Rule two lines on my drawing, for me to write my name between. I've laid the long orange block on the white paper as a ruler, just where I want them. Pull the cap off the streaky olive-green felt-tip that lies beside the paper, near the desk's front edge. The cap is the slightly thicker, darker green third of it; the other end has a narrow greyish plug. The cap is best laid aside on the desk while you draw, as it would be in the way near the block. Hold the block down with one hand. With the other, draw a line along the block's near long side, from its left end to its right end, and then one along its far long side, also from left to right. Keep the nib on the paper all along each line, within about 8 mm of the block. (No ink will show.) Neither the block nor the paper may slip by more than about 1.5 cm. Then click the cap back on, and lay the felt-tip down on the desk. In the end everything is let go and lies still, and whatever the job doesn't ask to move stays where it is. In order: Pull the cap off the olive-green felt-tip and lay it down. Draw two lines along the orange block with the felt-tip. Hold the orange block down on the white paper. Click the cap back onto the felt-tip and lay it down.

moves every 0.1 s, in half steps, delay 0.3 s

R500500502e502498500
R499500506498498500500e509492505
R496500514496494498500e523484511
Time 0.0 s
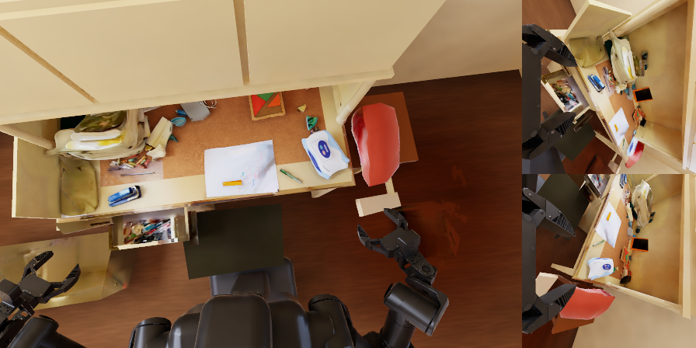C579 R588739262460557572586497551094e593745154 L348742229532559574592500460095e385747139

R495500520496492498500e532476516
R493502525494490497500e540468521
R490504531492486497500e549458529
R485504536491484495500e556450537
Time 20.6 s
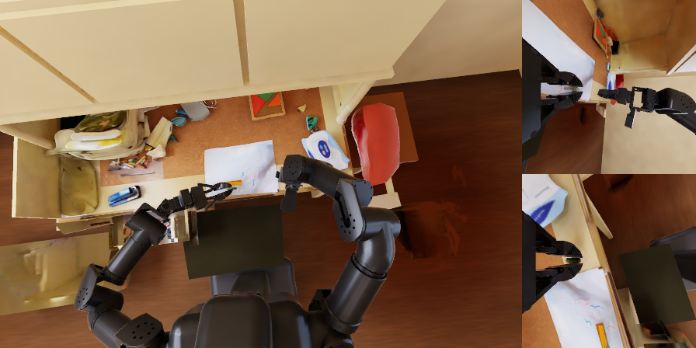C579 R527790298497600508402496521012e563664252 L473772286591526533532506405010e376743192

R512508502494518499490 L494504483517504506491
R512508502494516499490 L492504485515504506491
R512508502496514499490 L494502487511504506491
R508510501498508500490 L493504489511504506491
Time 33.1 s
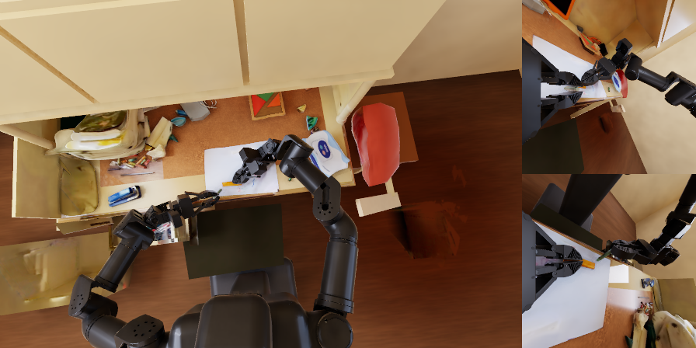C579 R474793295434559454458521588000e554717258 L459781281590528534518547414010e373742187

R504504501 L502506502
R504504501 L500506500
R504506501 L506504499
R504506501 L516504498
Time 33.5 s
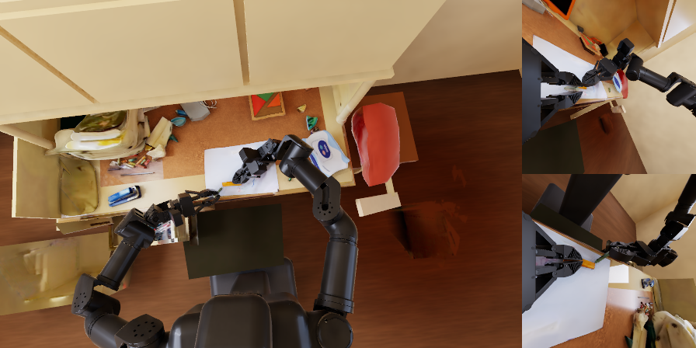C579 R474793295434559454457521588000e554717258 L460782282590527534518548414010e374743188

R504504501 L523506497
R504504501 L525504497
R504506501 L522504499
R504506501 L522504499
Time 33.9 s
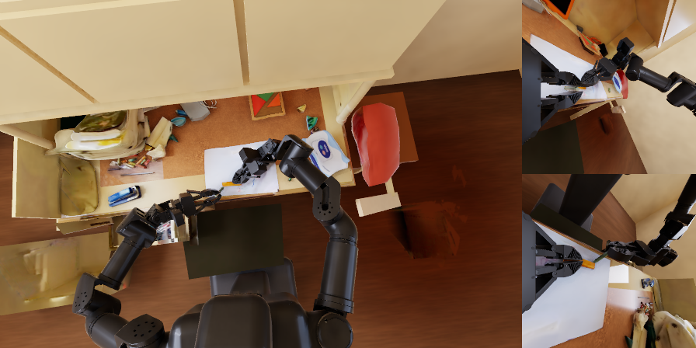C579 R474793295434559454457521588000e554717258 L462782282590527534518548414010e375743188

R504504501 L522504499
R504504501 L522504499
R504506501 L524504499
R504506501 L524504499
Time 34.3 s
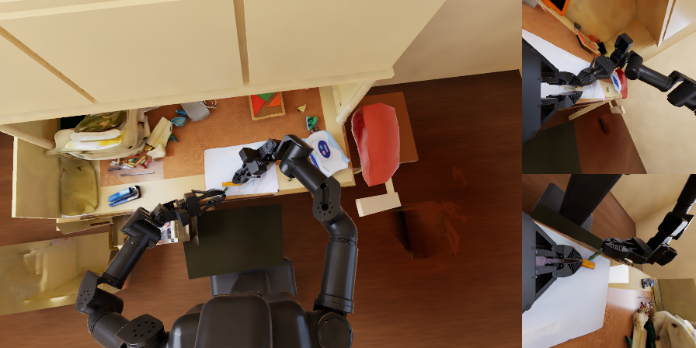C579 R474793295434559454457521588000e554717258 L466782283590527534518548414010e376744189

R504504501 L522504499
R504504501 L522504499
R504506501 L522504499
R504506501 L522504499
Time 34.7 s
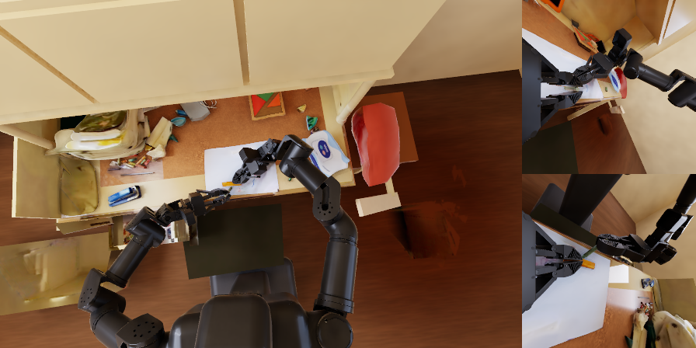C579 R474793295434559454457521588000e554717258 L471782283590527534518548414010e378746190

R504504501 L522504499
R504504501 L524504499
R504506501 L524504499
R504506501 L522504499
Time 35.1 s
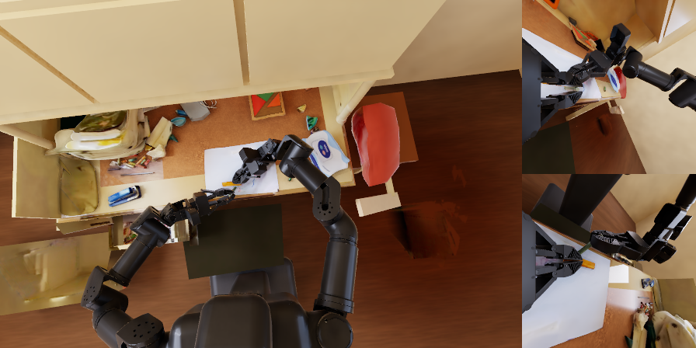C579 R474793295434559454457521588000e554717258 L475782283590527534518548414010e379747191

R504504501 L522504499
R504504501 L522504501
R504504501 L514504500
R504506501 L504504499
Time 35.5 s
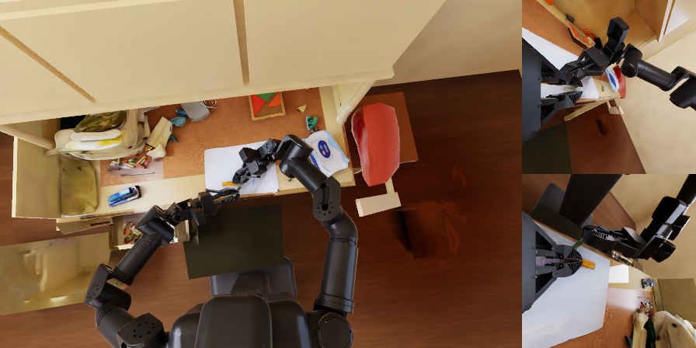C579 R474793295434559454457521588000e554717258 L480782283590527534518548414010e381748192

R504506501 L495496491
R504504501 L492488485
R504504501 L483484488
R504506501 L478482495
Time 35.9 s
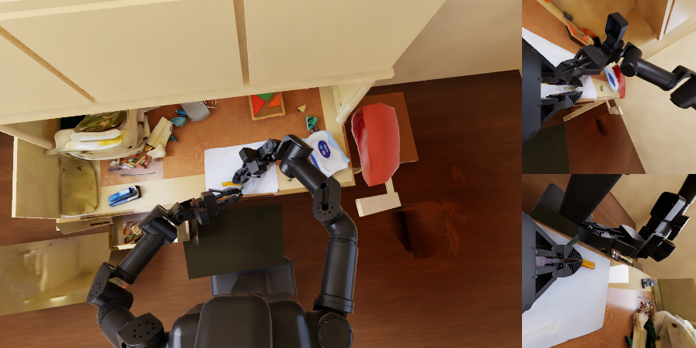C579 R474793295434559454457521588000e554717258 L481782283590528534518548414010e381748192

R504506501 L474484501
R504504501 L472484500
R504504501 L471484502
R504504501 L471484504498500500491
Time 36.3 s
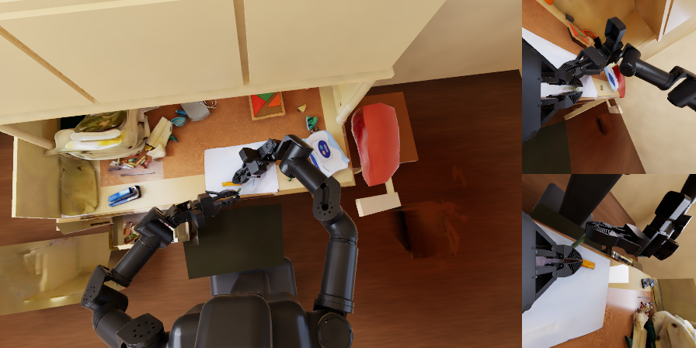C579 R474793295434559454457521588000e554717258 L478780281590528534518547414010e378746190

R501494504 L475484507496500499491
R499484510 L475484509496500499491
R499482510 L483486506
R497474510502506500500 L479488507496498499491
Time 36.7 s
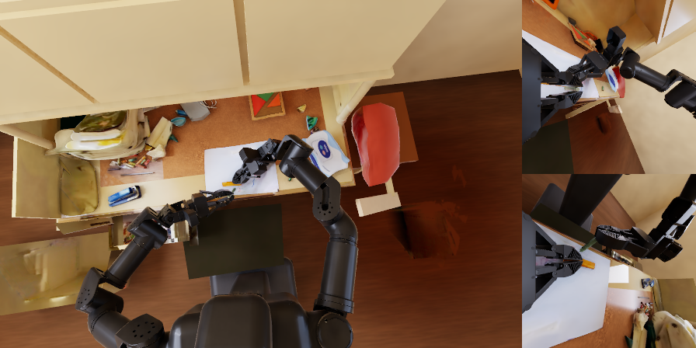C579 R474793295434559454458522588000e555717258 L473777282590528533518546413010e376744190

R497468508504510501500 L477484507492500497491
R501472506508522501500 L476482515486500496491
R500482502510532501500e584470487 L477482521482500496491
R503488494508534501500e583476481 L481484526478500497491
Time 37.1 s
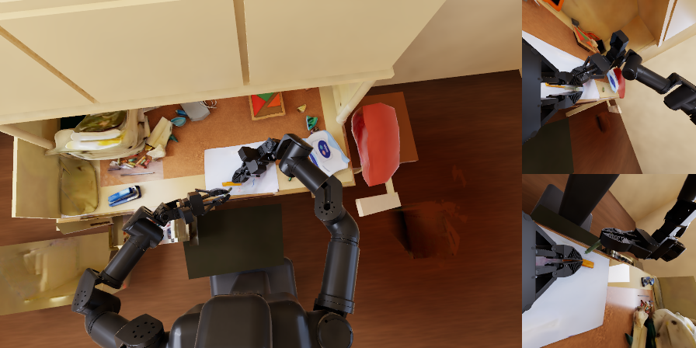C579 R474790296433560456461522590000e559714258 L469775282590529532518541411010e374742190

R495484493508534503500 L486484528476500495491
R497486494510534501500 L490484531474500495491
R499488494510534501500 L490486531474502495491
R499490494508534501500 L490488531473502492491
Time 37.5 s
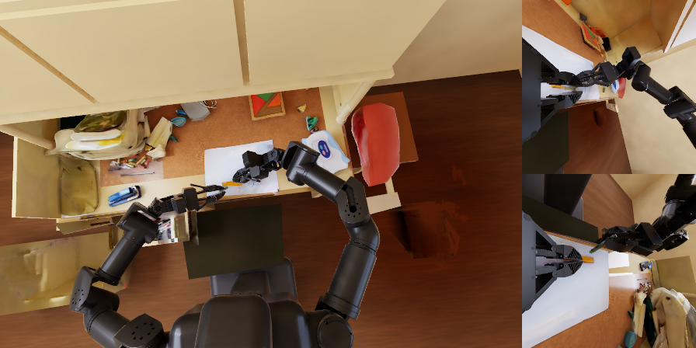C579 R474789297425563479485515598000e573708255 L466773286591531526518525405010e375740193

R501490496508534501500 L492492533471500492491
R499486496510534501500 L492494533469500494491
R499488496510534501500 L494494531469502494491
R497492492506520501500 L497494522482500496491
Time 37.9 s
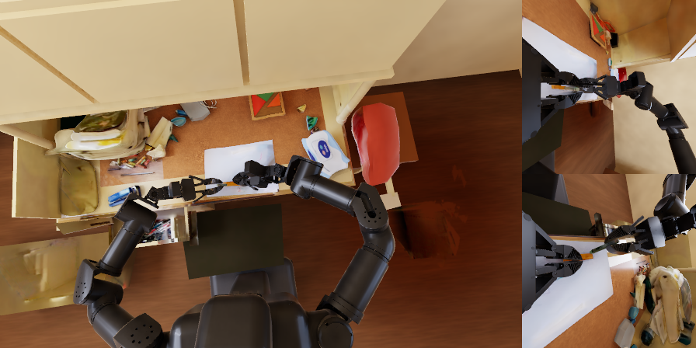C579 R475789297423564504511508599000e582706251 L464772291593532518518504402010e377740200

R499494494504518501500 L497496522484500496491
R502492502506526501500 L495500522476502495491
R501494496504520501500 L497498522480500495491
R499494496504518501500 L497498520484500496491
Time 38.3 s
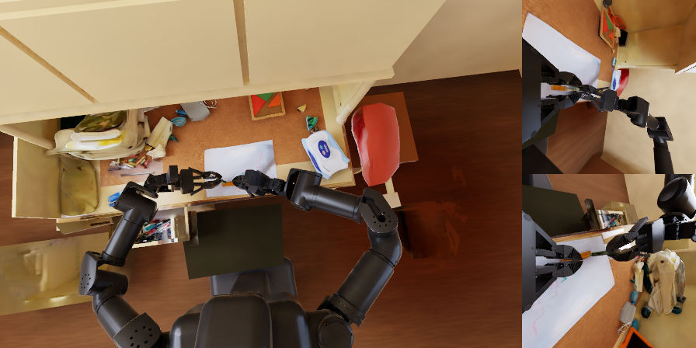C579 R475788296426563522530502595000e586707248 L463772295594531511516486402010e381739207

R500492502506522501500 L498502516482500496491
R500494498506522501500 L499502520482500496491
R498494498504514502500 L498500514488500498491
R498498500502508502500 L500500512492500499491
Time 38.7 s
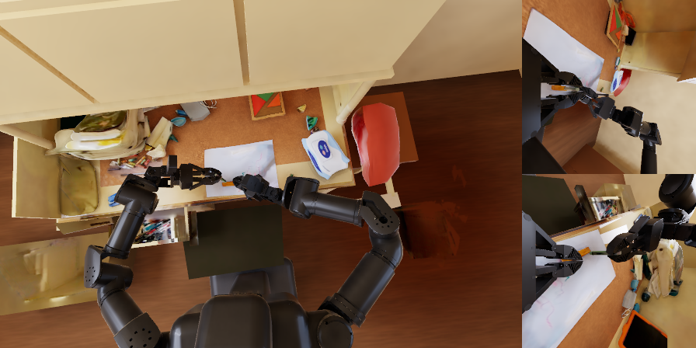C579 R475788296431563536545498589000e588708247 L463773299595530506515472405010e385739212

R499502504502506502500 L500502512490500497491
R498504502502506502500 L502504512490500497491
R498504502 L500502512492500499491
R498504502502504500500 L499502510492500499491
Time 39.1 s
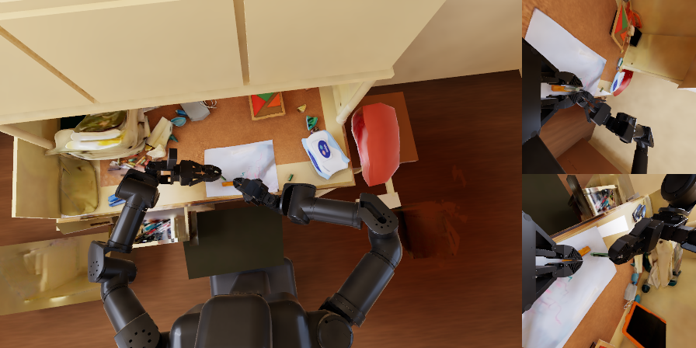C579 R475789296434562542551496586000e588710247 L463773301596529503514464408010e388738216

R499500504 L499500506
R500500502 L501502504
R499500504 L503502504
R499500504 L503504504
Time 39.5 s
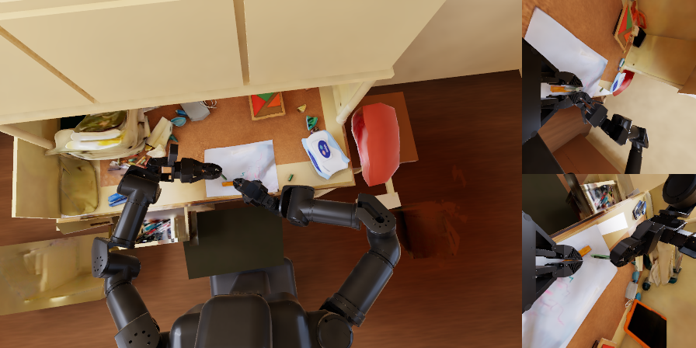C579 R475791296435561545553495584000e587711247 L463774303596528502514459410010e390737219

R499500506 L501502504
R499500506 L501502504498500498491
R499500504 L504502502
R500500502 L504504502
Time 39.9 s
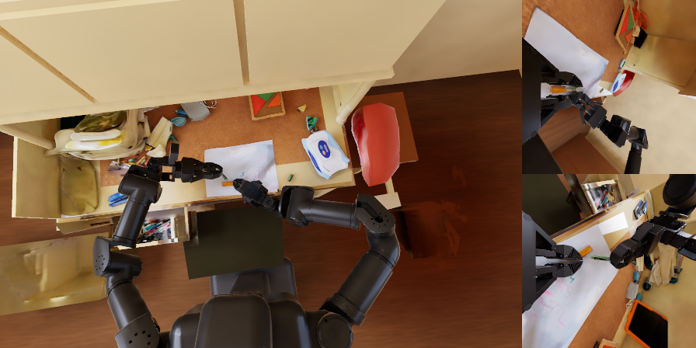C579 R475791296435561545553495584000e587712247 L463775304596528502514458410010e391737220

R499500504 L501502504
R499502504 L501504504
R501504504 L502500502
R502506502
